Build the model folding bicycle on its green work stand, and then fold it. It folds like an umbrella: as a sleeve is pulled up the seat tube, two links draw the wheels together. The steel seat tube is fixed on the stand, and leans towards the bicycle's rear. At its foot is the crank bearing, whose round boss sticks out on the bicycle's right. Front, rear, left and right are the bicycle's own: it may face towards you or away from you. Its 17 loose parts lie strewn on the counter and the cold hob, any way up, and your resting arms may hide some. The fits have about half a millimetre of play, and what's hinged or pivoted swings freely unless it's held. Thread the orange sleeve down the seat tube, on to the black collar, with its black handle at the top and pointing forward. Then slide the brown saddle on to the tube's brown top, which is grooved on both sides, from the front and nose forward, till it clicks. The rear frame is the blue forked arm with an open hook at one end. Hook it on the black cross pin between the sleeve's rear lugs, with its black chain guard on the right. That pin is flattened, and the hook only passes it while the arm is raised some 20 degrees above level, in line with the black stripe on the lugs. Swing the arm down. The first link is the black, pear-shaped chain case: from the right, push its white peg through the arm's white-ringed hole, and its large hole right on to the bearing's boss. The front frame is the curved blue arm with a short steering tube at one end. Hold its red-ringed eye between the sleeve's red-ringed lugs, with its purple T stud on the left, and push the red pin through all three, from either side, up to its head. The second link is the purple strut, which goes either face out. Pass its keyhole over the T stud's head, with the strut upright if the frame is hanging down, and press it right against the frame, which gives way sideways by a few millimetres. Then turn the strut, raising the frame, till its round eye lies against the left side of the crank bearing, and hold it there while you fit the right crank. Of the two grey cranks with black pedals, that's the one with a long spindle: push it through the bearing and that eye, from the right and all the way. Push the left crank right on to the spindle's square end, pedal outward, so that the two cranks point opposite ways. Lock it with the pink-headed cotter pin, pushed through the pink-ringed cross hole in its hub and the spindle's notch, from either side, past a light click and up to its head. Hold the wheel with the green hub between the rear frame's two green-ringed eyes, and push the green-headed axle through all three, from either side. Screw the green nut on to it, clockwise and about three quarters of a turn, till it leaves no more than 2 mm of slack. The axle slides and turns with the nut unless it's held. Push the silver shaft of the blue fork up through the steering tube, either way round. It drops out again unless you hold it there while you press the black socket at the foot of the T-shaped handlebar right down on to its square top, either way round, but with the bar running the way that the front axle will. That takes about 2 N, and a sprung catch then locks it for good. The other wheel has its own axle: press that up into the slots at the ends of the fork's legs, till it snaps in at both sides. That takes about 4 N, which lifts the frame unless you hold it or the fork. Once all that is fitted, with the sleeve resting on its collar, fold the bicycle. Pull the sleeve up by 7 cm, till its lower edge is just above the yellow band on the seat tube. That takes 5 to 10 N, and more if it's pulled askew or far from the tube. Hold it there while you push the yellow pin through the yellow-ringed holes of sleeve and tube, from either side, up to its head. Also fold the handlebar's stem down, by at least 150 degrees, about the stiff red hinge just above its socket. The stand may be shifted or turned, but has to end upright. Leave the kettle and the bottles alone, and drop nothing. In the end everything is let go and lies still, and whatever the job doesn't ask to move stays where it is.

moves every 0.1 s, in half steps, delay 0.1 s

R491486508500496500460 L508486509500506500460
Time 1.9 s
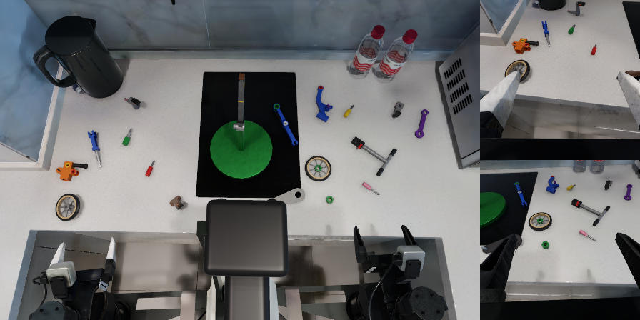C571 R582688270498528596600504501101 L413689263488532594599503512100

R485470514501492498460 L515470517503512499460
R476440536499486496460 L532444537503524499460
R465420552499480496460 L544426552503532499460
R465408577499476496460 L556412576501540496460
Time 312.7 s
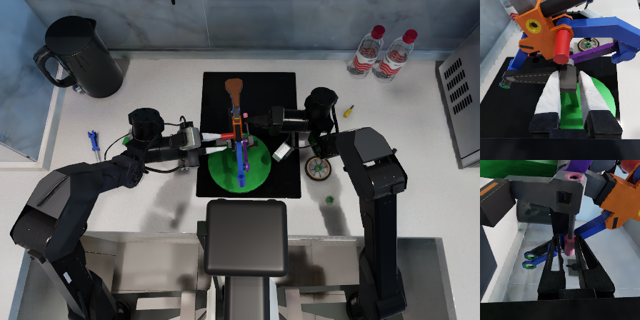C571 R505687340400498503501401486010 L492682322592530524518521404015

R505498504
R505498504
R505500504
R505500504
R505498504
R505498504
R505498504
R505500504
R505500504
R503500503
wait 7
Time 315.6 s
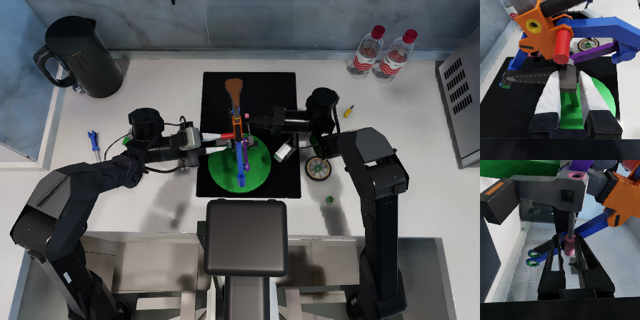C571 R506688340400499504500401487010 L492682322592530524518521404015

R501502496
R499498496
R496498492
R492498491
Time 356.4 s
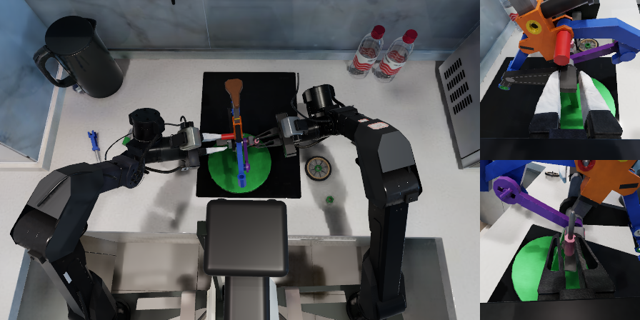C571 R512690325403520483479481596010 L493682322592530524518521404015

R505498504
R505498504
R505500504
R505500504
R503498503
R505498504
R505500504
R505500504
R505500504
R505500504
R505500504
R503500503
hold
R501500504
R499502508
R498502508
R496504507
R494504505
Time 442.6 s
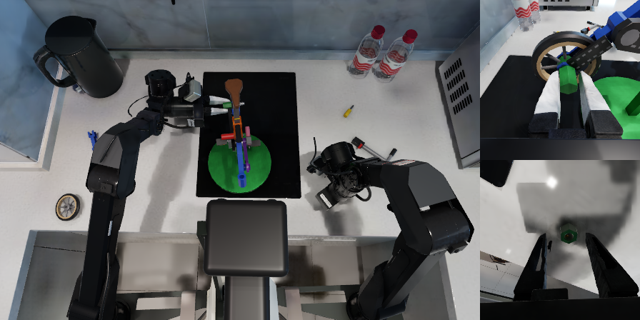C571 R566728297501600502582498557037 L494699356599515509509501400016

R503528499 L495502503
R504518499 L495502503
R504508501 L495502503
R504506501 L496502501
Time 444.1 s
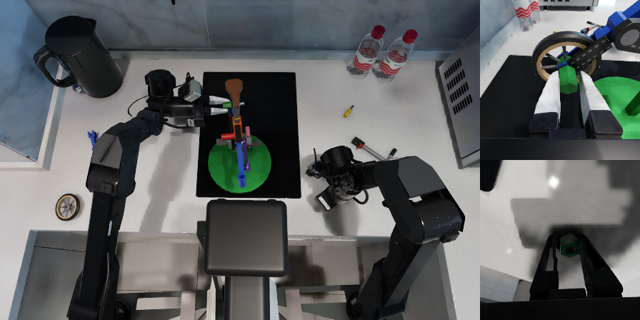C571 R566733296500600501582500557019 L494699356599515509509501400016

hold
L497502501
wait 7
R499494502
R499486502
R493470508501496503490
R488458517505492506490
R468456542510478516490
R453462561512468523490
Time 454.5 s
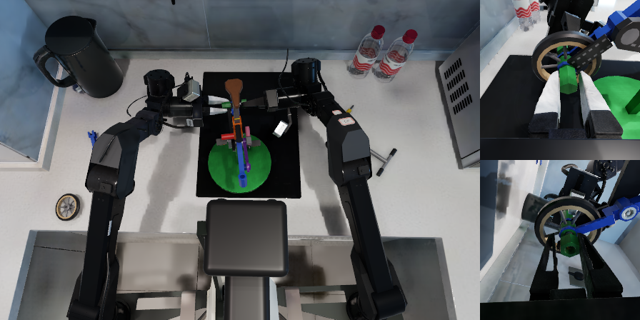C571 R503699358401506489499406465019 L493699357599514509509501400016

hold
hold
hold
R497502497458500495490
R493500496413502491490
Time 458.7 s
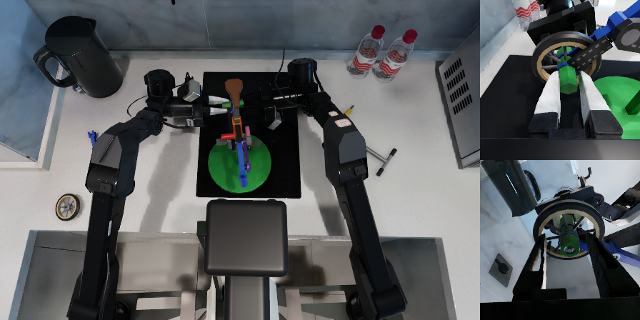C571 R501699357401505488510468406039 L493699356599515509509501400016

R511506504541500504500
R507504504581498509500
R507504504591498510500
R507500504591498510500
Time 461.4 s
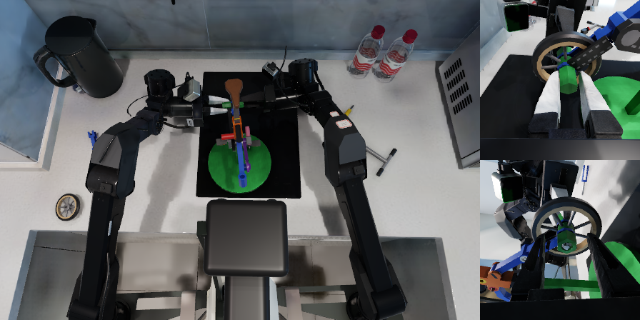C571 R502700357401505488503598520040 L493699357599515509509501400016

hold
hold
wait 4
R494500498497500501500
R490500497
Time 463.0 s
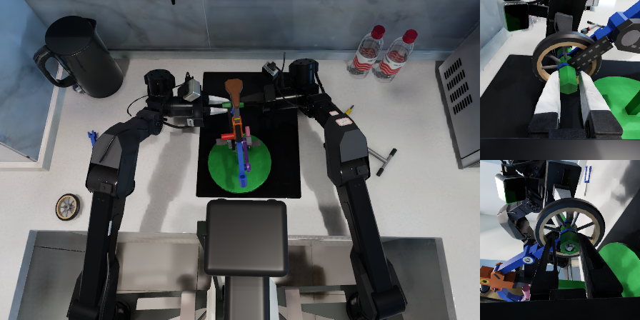C571 R502699357401503488501598518019 L493699357598515509509501400016

R496504501
R497504501
R497504501
R496504501
R496504501
R496504501
R496504501
R497504501
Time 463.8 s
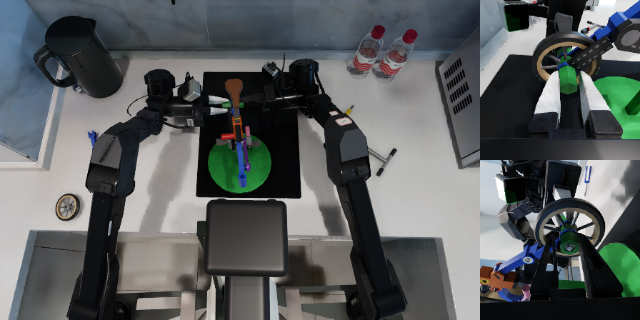C571 R502699357401503488501598518019 L493699357598515509509501400016

R499504497478500495490 L497498501
R497506495456498492490 L497498501
R500500500500500500490 L500500500
R500500500500500500490
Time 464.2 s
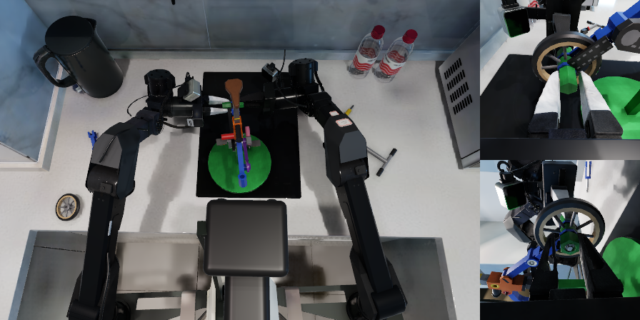C571 R502699357401504488503600508019 L493699356598515509509500400016

R499500497492500498490
R499500497490500499490
hold
hold
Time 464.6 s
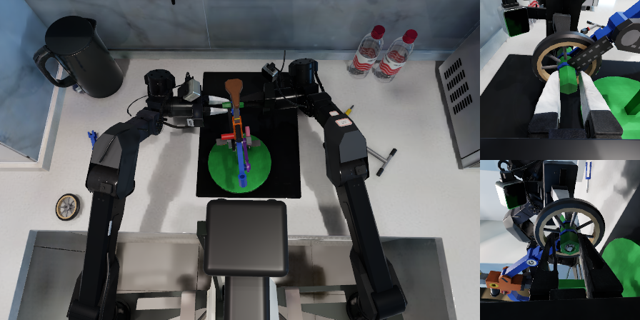C571 R502699357401503488502600508019 L493699356599515509509500400016

hold
hold
R499502497494500498514 L500498500500500500514
R501504498494500500510 L500498500500500500510
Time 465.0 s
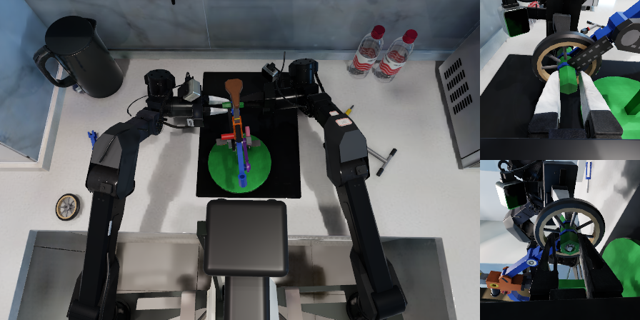C571 R502699357401504488503600507020 L493699356599515509509500400016

R501504498497498501507 L498500499500500500507
hold
R508498496 L492498499
R514498494 L484498499
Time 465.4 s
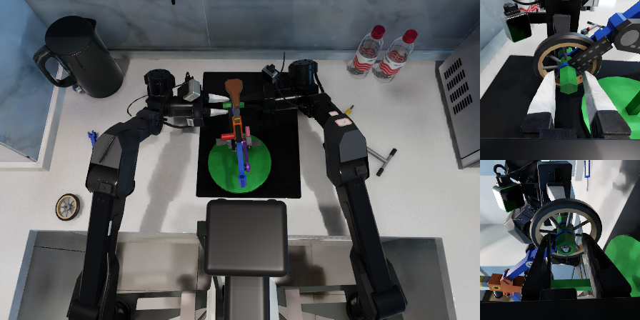C571 R502700357401504488504600503028 L493699357599515509509501400025

R529504494506504495500 L465490499497496503500
R544512499507510490500 L447482502494492505500
R558534508510522476500 L424456503491478510500
R567554515517534466500 L409436503489468515500
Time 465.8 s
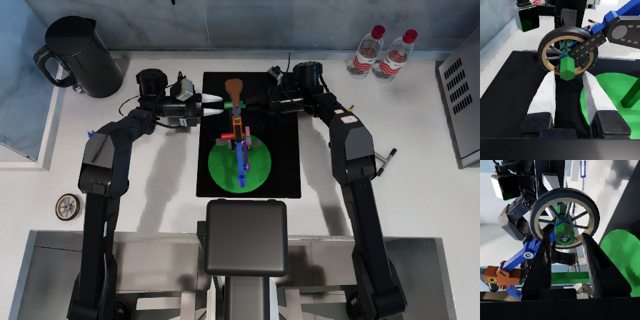C571 R506702356401510492509599507028 L487697356598517512513499401025

R581566515523544455500 L393410487485454520500
R587564511527550448500 L384396476482442524500
R604550495528552444500 L380396449485440522500
R618544479526554443500 L379404430485440520500
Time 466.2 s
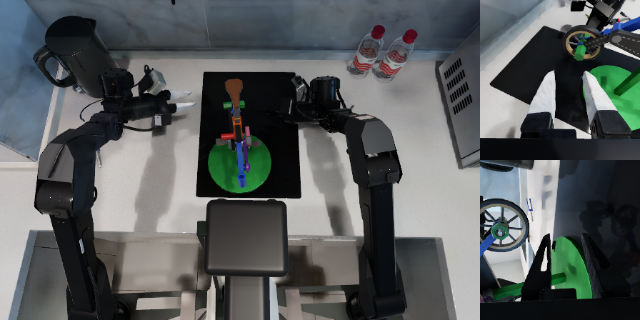C571 R523718360414542528547588511028 L467684354585535540545492411025

R632532462521552446500 L380428409483440520500
R635524452516548449500 L383442398486440519500
R630518447511544453500 L389458385488442517500
R623516442505540458500 L396470379491444516500
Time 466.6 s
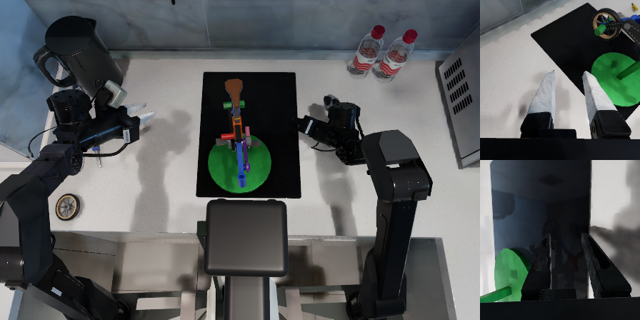C571 R549726354453564561579562497028 L444674339555552565579492439025

R611510441503536463500 L408484379491448514500
R604504443502532467500 L417492384494452513500
R594498442500528468500 L441500408495462509500
R590494440499528470500 L457502430498472506500
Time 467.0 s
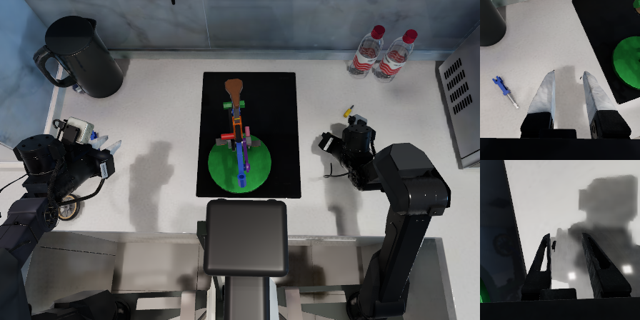C571 R571729342488571569588539474028 L426672318525560576595499470025

R588488434501528471500 L479502460499486502500
R590486428500530468500 L490504480497494501500
R587480418498530468500 L496504492
R583476415498528468500 L495504496
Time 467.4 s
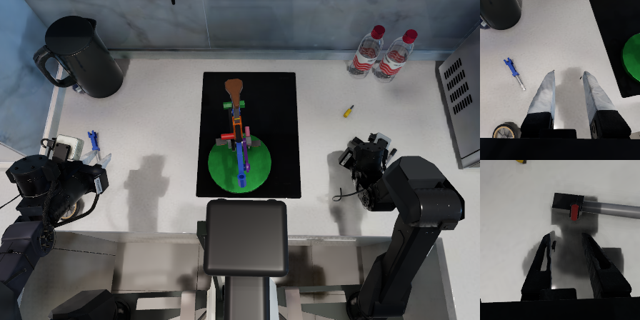C571 R590727328520572567587519454028 L423672311517561578598501478025

R567476427498522472500 L497504497
R550478440498518479500 L497504497
R528484465500510487500 L499502497
R514488483500504494500 L499502497
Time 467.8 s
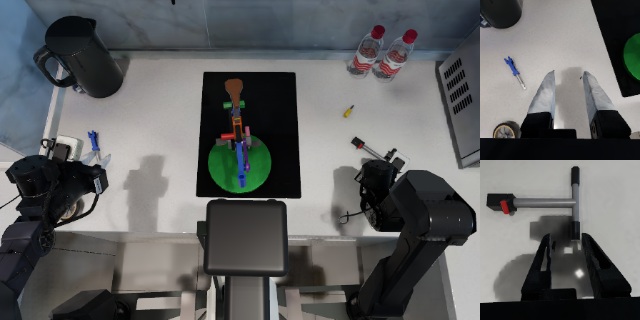C571 R602724314543568560580503440028 L422672311516561578598501479025

R505494497 L499504497
R503494503 L499504497
R501496503 L499504497
R501496503 L499504497
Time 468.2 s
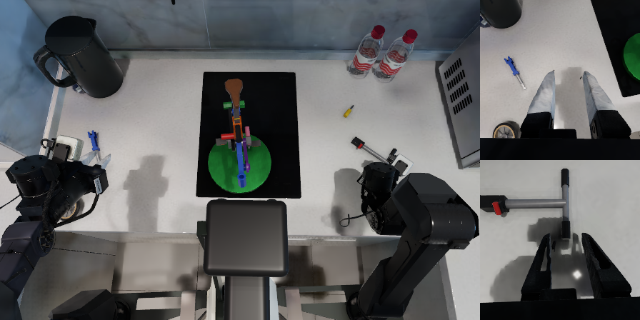C571 R603723313545567559579502438028 L422672311516561578598501479025

R501498504 L499504497
R501498504 L497502497
R499498504 L497502497
R499498504
R499498504
R499498504
R499498504
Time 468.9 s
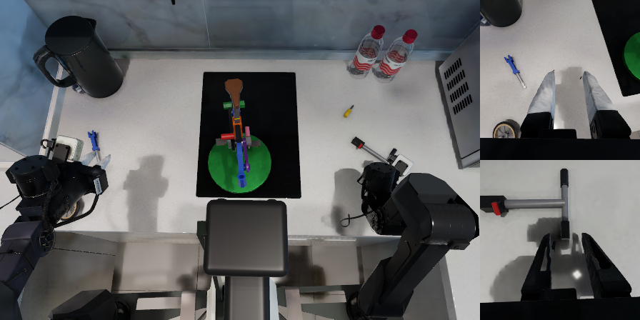C571 R604723313545567559579502438028 L422673311516561577598501479025

R499498504
hold
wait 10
R506508508
R511518518502500501500
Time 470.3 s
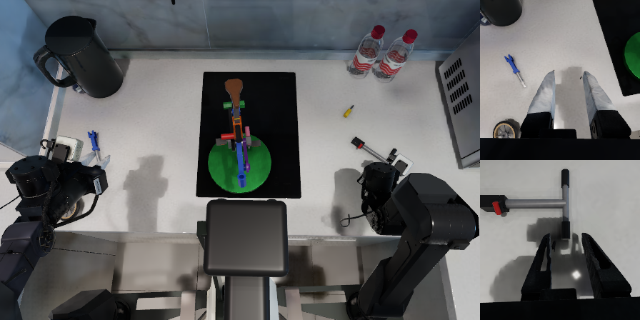C571 R604723313545567560579502439028 L422673311516562577598501479025

R520534529503500499500
R526546536503502499500
R526544531
R521536526
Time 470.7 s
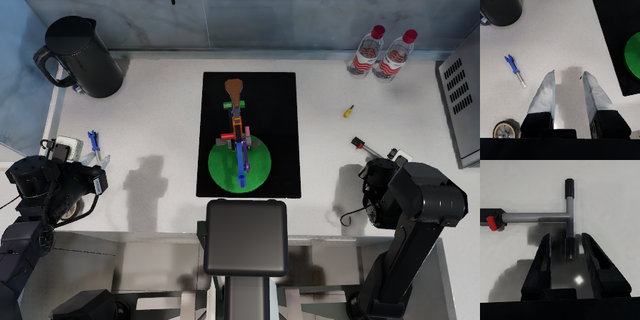C571 R607728319545565562579503439028 L422673311516562577598501479025

R515524517
R511514512
R505510504
R501504503
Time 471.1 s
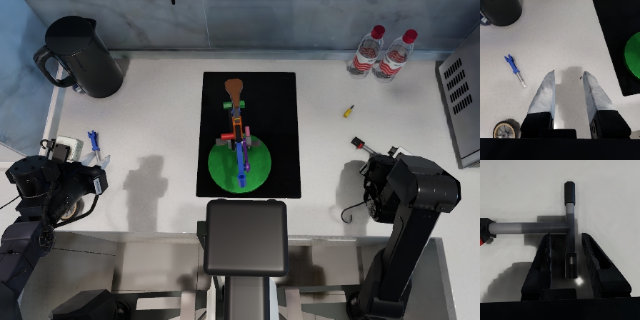C571 R610732322545565561579503439028 L422673311516562577598501479025

R500502500500500500472
R500502500500500500472
R500502500500500500486
R501504498498500499493
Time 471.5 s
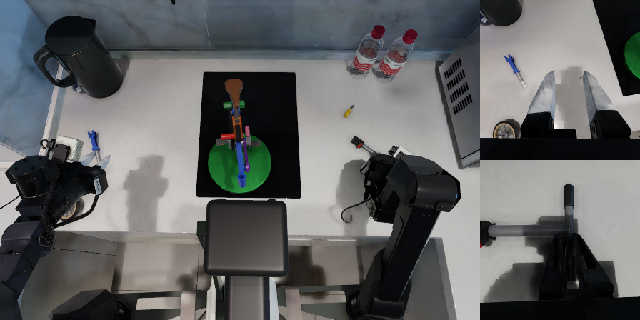C571 R610732323545564562579504439009 L422673311516562577598501479025

R501502498498500499493
R501504498498500499493
R499504497
R499504497
R499504497
R499504497
R499504497
hold
R499504497
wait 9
L494510513496496499500
L486520525492492498500
L466544548484482497500
L450568564477476499500
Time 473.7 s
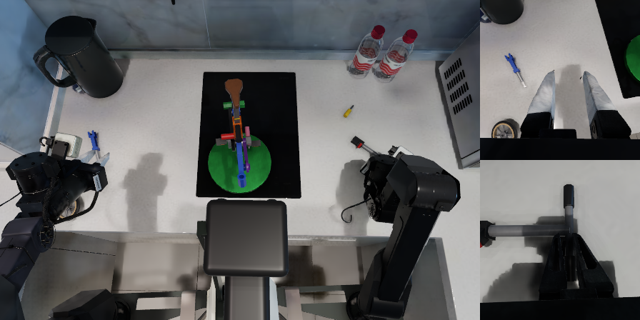C571 R610732323545564562579503439009 L420674313514563576599499484025

L436596576471470497500
L427614580468466496500
L419630571465466497500
L418638560467466498500
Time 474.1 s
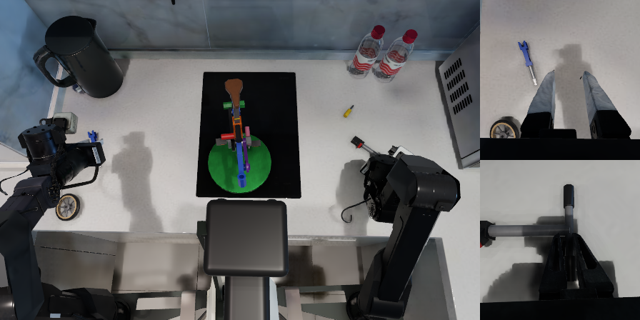C571 R610732323546564562579503439009 L407689327499575566600496506025

L421638544470468497500
L429632532473472498500
L443606520479478500500
L458582512484484499500
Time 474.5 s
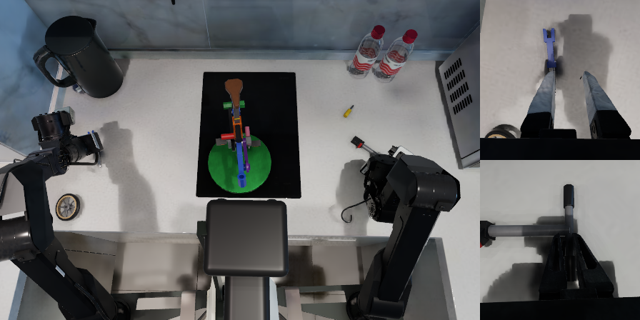C571 R610732323546564562579503439009 L393712335488585551596497527025

L477548505490492499500
L488522505
L497510501
L497504501
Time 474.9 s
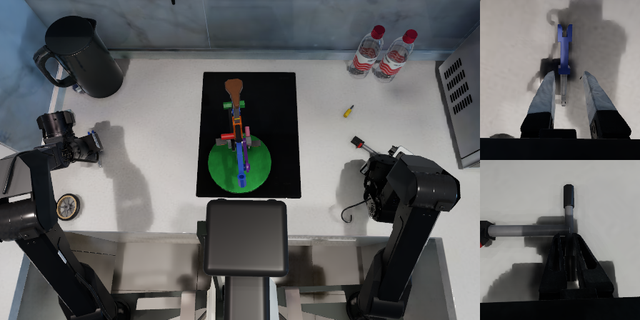C571 R610732323546564562579503439009 L389720336486588545595498532025

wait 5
L498514506
L498526512
L495544517
L493556521499500502500
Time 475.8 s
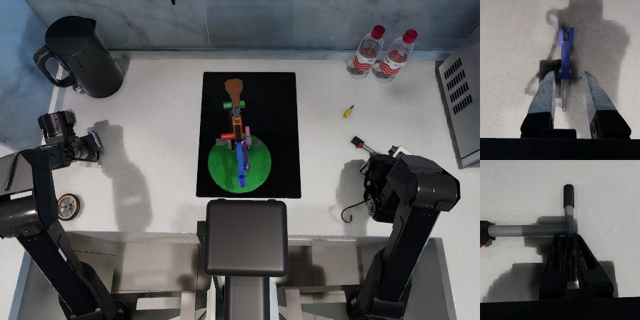C571 R610732323546564562579503439009 L388723338486588546595499532025

L494554519
L497546516
L500528513
L501516509
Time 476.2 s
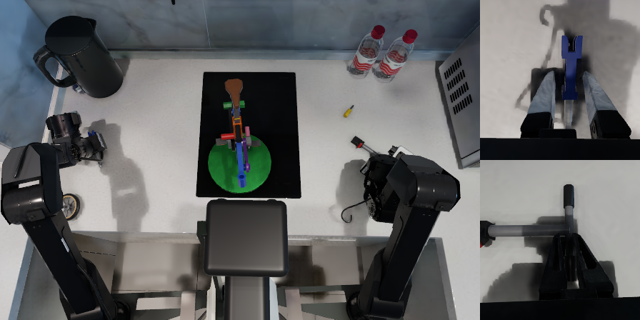C571 R610732323546564562579503439008 L386732341485588545594500533025

L503506505
L503502503
L505500504502500501475
L506500502500500500475
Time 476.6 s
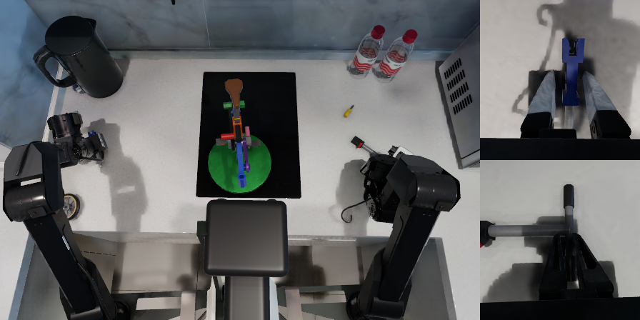C571 R610732323546564562579503439008 L386733342485588545594500533019

L506502502500500500488
L506502502500502500495
L506502500500502500495
L506502500501500498495
L504502501
L504502499
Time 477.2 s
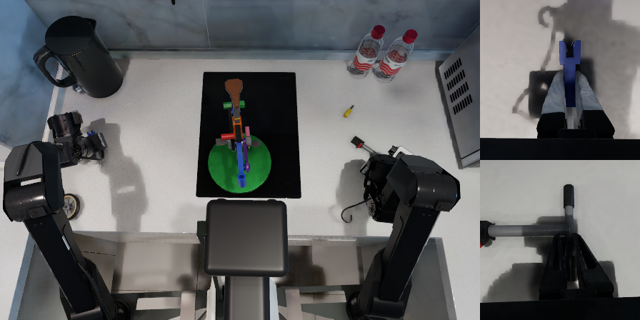C571 R610732323546564562579503439008 L386732342484587546594500533006

L504502499
L504502499
L504502499
L504500499
L504502499
hold
L504502499
hold
L504500499
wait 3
L502492501
L500484500
L509470499501502498495
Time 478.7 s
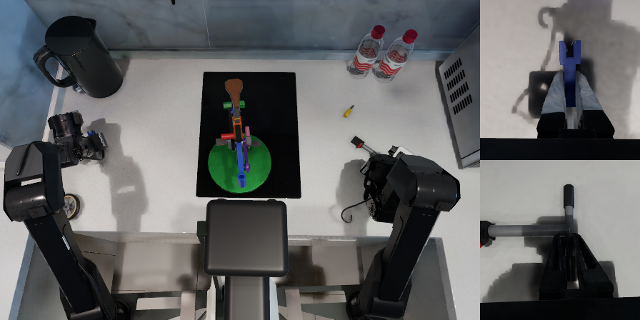C571 R610732323546564562579503439008 L386733342484588546594499533006

L517458499501502496495
L548454501504506489495
L576458499504510482495
L612476489498516472495
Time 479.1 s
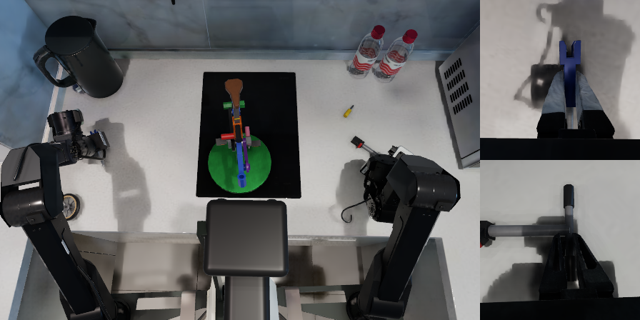C571 R610732323546564562579503439008 L393727341491589545595494531006

L634492480496518465495
L646498469492520464495
L649500461491520463495
L645492452489520463495
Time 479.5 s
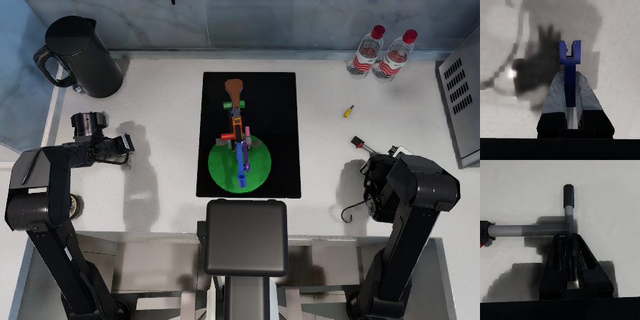C571 R610732323546564562579503439008 L419727336518590541593472521006

L642490442487520462495
L635484432484520464495
L632482422482520465495
L626476414479520466495
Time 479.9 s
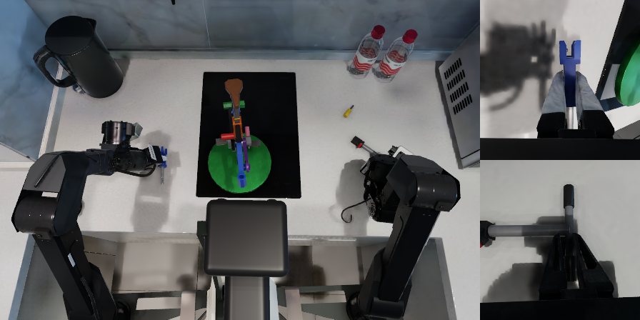C571 R610732323546564562579503439008 L444726326543586529586452515006

L622472406477522466495
L610466396475522467495
L602464390472522468495
L592460382470522469495
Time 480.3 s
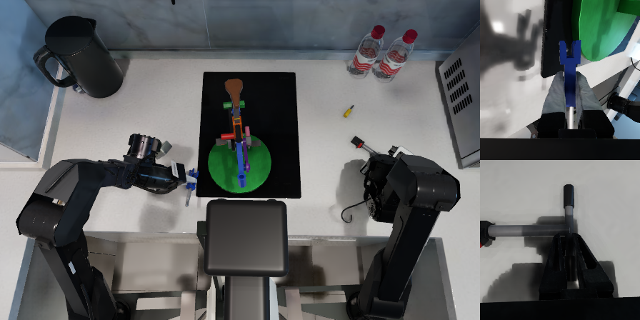C571 R610732323546564562579503439008 L471721305568573504572433515006

L585456378469524471495
L570458390465516476495
L562458404460510479495
L555470446454492487495
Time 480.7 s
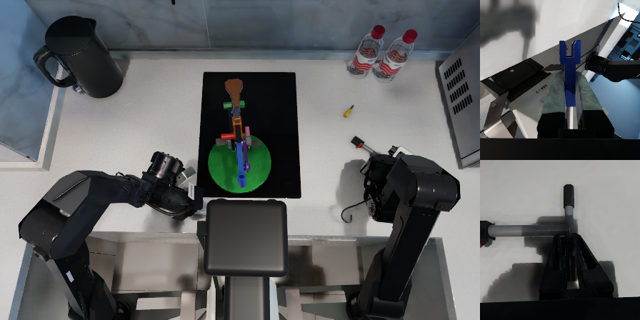C571 R610732323546564562579503439008 L487713282579557478561425526006

L554482481445478493495
L555494524440462498495
L554508547432452504495
L551510558430452503495
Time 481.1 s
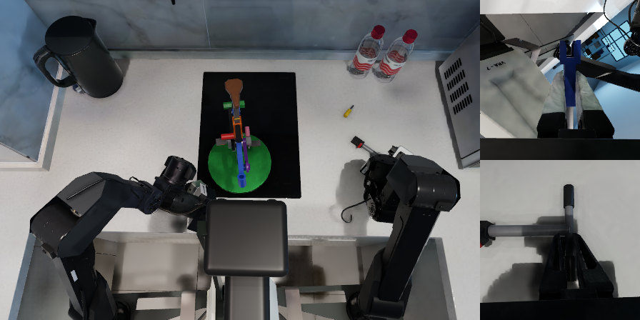C571 R610732323546564562579503439008 L497710280586544475548445568006

L547508557429454500495
L543508551434462498495
L539506544440468496495
L529506534454476498495
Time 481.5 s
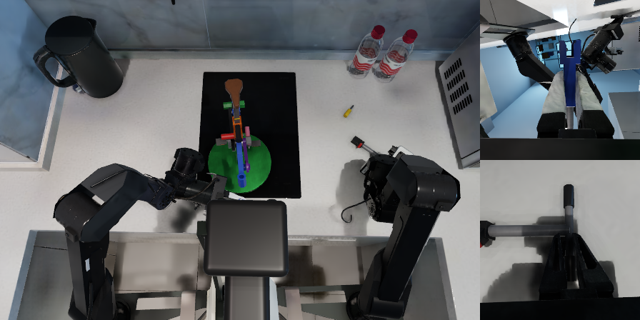C571 R610732323546564562579503439008 L506710290593534484520490597006

L520506523467484498495
L512502514482492496495
L506500508494496498495
L503500505
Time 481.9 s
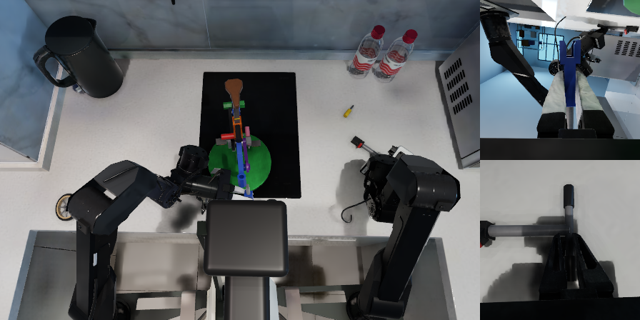C571 R610732323546564562579503439008 L509711294595530487510512599006

L503498505
L501498503
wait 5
L499496502
L499492502
L499488504
L499486504
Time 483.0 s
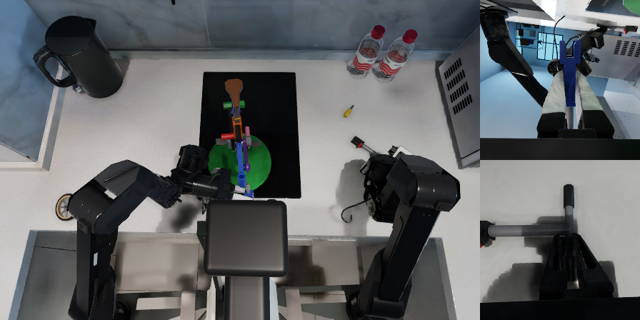C571 R610732323546564562579503439008 L510711294595529487510512599006

L497486503
L496490501
L498494499
L500494500
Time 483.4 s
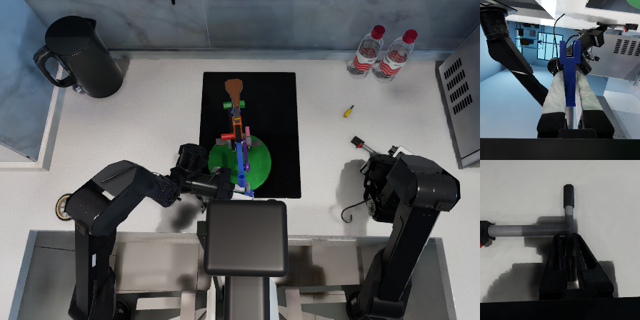C571 R610732323546564562579503439008 L509710295595529487510512599006

L501494503
L501494504
L499494504
L497492503
L496492501
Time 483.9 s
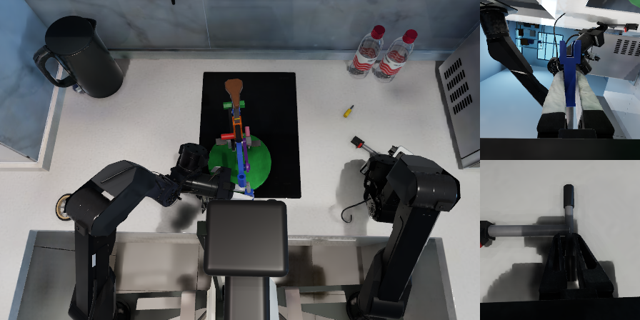C571 R610732323546564562579503439008 L510709295595529487510512599006

L496492499
L498492499
L501494503
L499494502
